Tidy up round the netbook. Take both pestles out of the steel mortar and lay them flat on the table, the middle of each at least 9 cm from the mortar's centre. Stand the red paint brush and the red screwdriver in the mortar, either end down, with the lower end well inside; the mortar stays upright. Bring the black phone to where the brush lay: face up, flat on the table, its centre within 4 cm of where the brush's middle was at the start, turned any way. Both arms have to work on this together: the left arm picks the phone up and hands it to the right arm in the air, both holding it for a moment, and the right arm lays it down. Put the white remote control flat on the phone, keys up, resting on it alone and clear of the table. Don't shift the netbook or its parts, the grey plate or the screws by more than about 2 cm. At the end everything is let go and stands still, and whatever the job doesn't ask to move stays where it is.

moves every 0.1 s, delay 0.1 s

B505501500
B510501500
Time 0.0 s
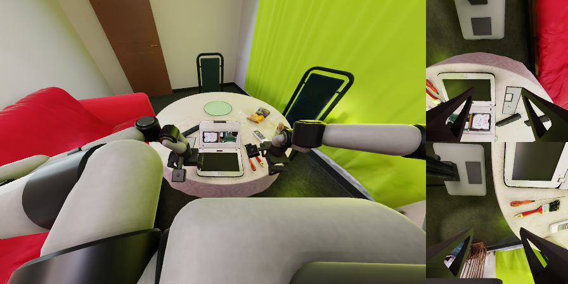C546 R559611323499600502499498600089e616526269 L473613321502600500400502503089e410551264

B515502500
B518502500
B519503500
B519503500
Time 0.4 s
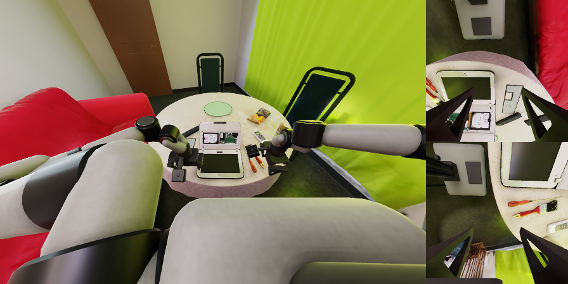C546 R558612323499600502498498600089e616527269 L472614320502600500400502502089e410552262

B518503500
B518503500
B518503500
B518503500
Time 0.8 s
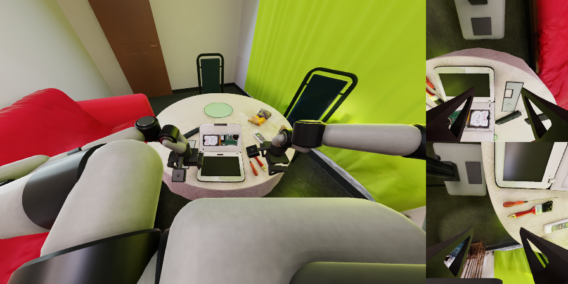C546 R561613326499600502499498600089e617528272 L475615324502600500400502502089e412553266

B519503500
B519503500
B519503500
B519503500
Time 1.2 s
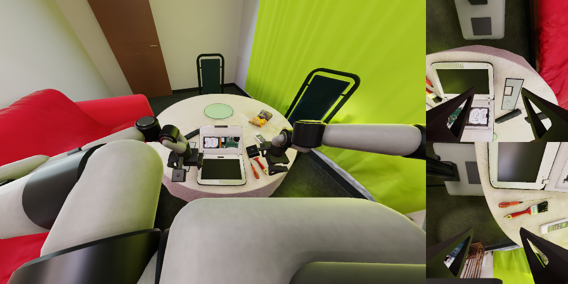C545 R559614327499600502499498600089e615528273 L473616325502600500400502503089e410553267

B519503500
B518503500
B518503500
B518503500
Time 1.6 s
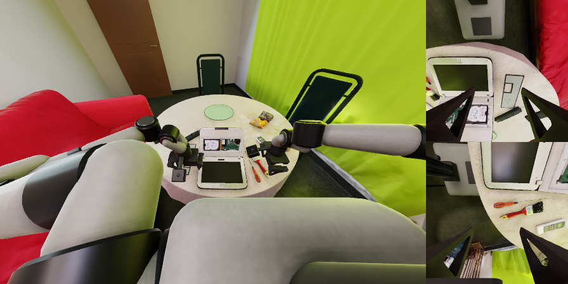C545 R554615327499600502499498600089e611529273 L468617325502600500400502503089e406555268

B518503500
B519503500
B519503500
B519503500
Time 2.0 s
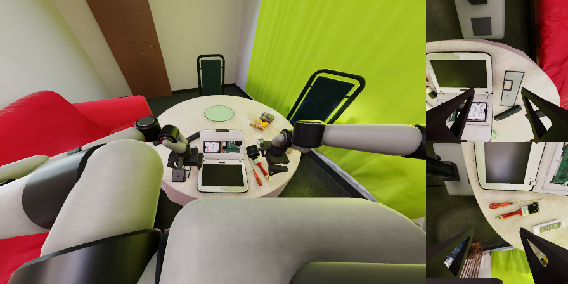C546 R559613324499600502499498600089e616528270 L473615321502600500400502502089e411553264

B519503500
B518503500
B518503500
B518503500
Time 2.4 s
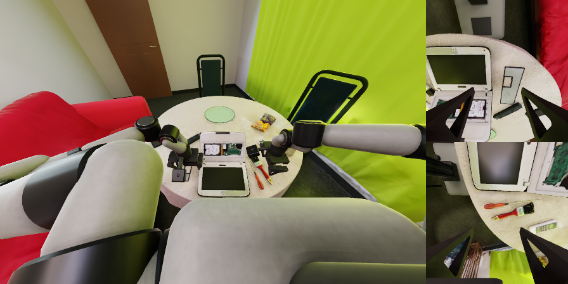C545 R560612321499600502498498600089e617526267 L474614318502600500400502502089e411552261

B519503500
B519503500
B519503500
B519503500
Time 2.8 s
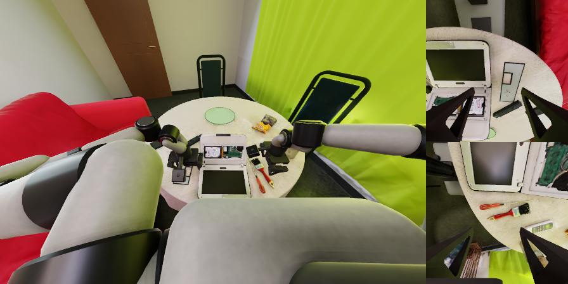C545 R557612326499600502500498600089e613527271 L471614325502600500400502503089e407552268

B518503500
B518503500
B518503500
B519503500
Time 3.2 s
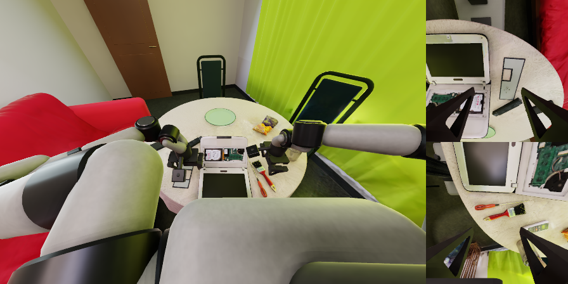C546 R557613325499600502499498600089e614528271 L471615322502600500400502503089e409553265

B519503500
B519503500
B519503500
B518503500
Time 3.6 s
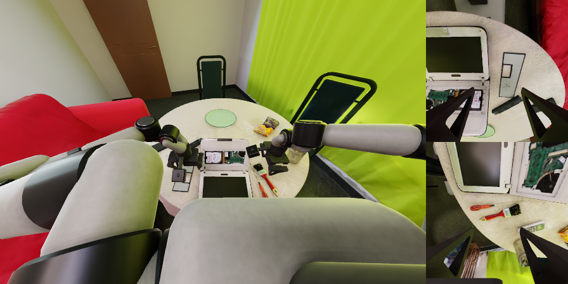C546 R559612323499600502498498600089e616526269 L473614321502600500400502502089e411552263

B518503500
B518503500
B519503500
B519503500
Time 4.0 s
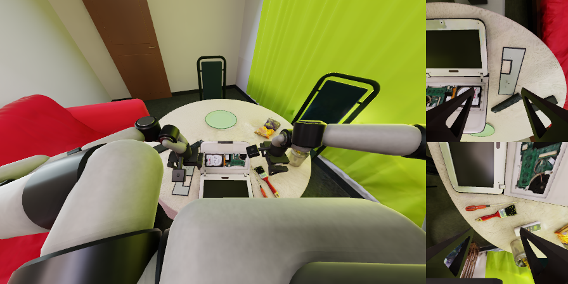C546 R557610323499600502499498600089e614524269 L471612320502600500400502502089e409550263

B519503500
B519503500
B518503500
B518503500
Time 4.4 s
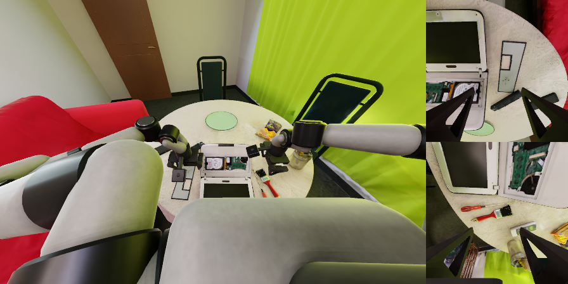C545 R557613327499600502499498600089e614528272 L471615324502600500400502503089e408553267

B518503500
B518503500
B519503500
B519503500
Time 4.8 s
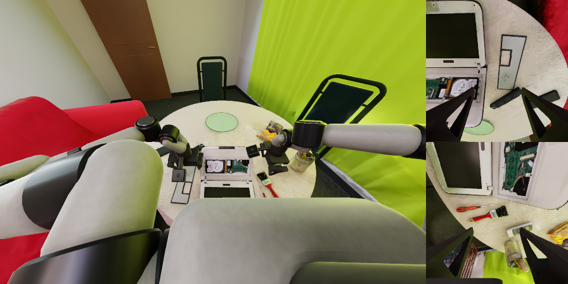C546 R557612324499600502498498600089e615527271 L471614321502600500400502501089e409552263

B514502500
B509501500
hold
hold
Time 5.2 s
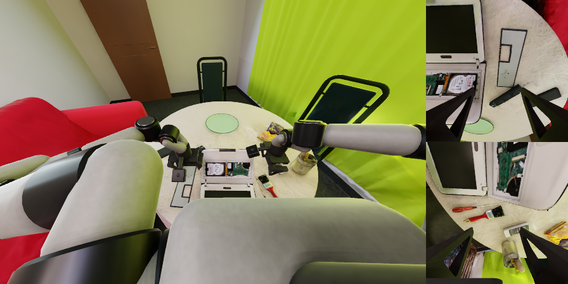C545 R560612324499600502500498600089e617527269 L474614323502600500400502504089e411552266

hold
hold
R512499503501506505460
R524499505503512510460
R536501506503516510461
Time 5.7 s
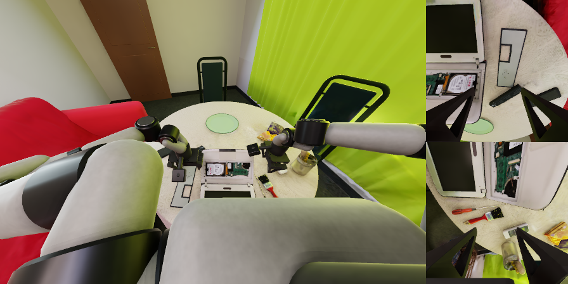C545 R563610327491599506507494600055e618525266 L474614323502600500400502503089e411552266

R535504501501516511481
R534502504503516511500e500477476
R537500506503517510500e498477478
R535497507504516510500
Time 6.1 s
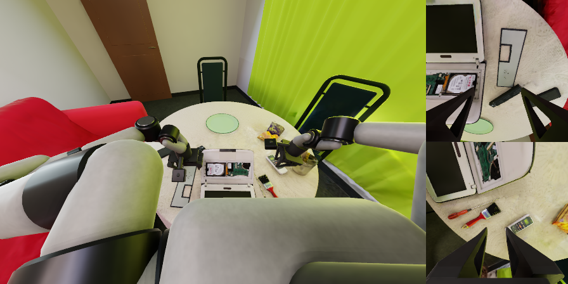C545 R575613326476597510530497595035e619518256 L474614323502600500400502504089e411552266

R534493513506515510500
R534497508504516511500
R535500506503516511500
R534500505503516511500
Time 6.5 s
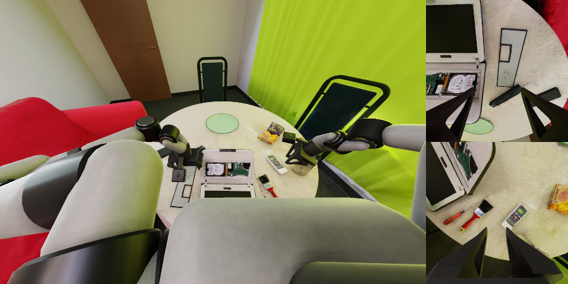C545 R587610331464590523549497587035e619513250 L474614323502600500400502504089e411552266

R534500506503516511500
R533500506503516511500
R533500505503516511500
R533500505503516511500
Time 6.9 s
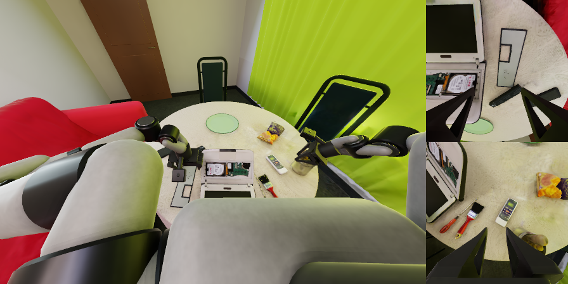C545 R599609334456582537567502574035e619512248 L474614323502600500400502504089e411552266

R533501504503516511500
R532501504502515511500
R532501504502515512500
R520501502502509507500
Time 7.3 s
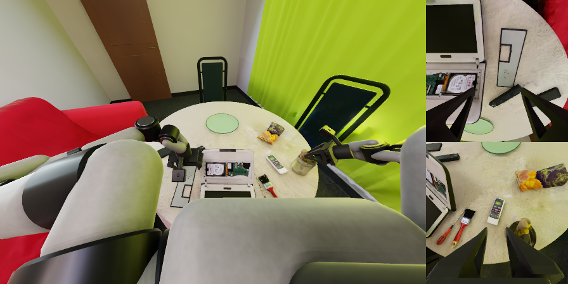C545 R612609337453573550581512558035e619513248 L474614323502600500400502504089e411552266

R516502501501507506500
R514500503502508508500
R520500503502509507500
R511501501501505504500
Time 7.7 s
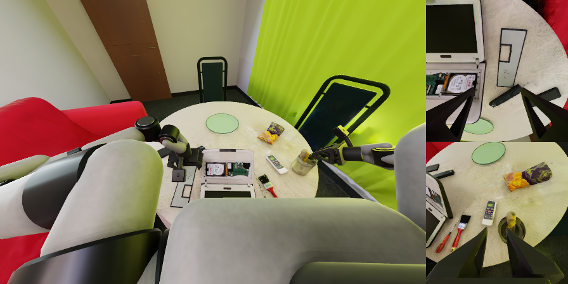C545 R620608337454567558586517549035e619514249 L474614323502600500400502504089e411552266

R506502501501504504500
R507501502501504505500
R509502501500504504500
R507502501500504503500
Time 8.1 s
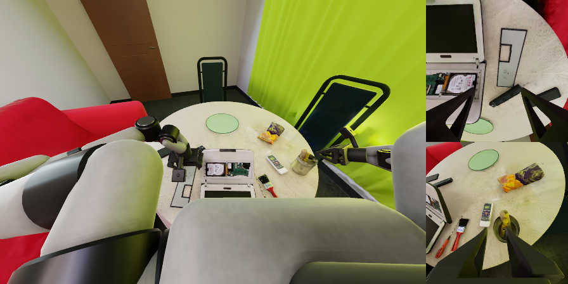C545 R624609338454565561588521544035e619515249 L474614323502600500400502504089e411552266

R504501502501503503500
R504500502501502503500
R505501501501502503500
R505501501501503503500
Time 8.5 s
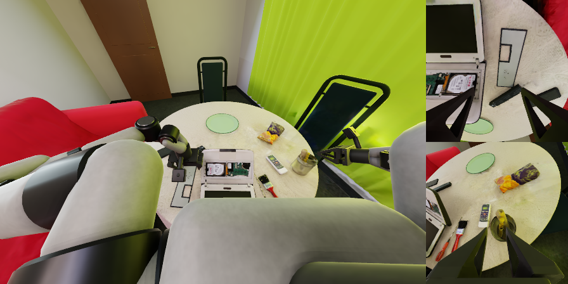C545 R626608338455562564588523540035e620515250 L474614323502600500400502504089e411552266

R503501501501502502500
hold
hold
hold
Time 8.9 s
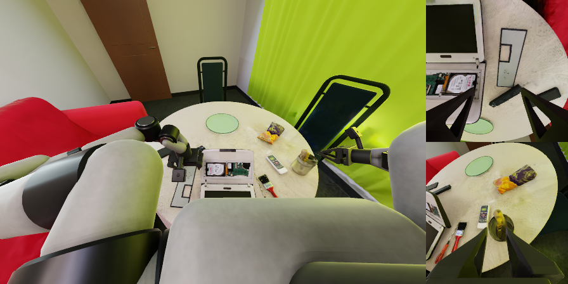C545 R627609339455561565589524539035e620517251 L474614323502600500400502504089e411552266

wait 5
R498510504
R496521508
R492527510
R491525510
R493519511
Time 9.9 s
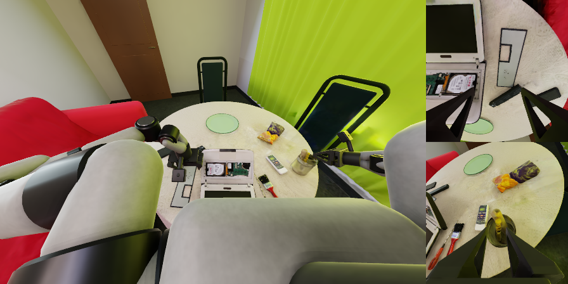C545 R624617342454561565589525539035e621522254 L474614323502600500400502504089e411552266

R493515511
R495510509
R496508505
R500504502499501499465
